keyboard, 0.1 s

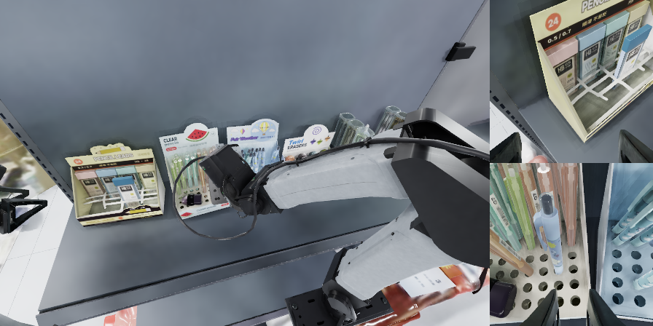R -52 459 401, -26 63 73, 96 8 27, 21. L -475 407 307, 37 54 76, 90 -1 -43, 66. Camera 562, 0 69 72, 100 0 0

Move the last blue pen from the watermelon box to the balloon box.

R> a3 r1 w2 L> x1
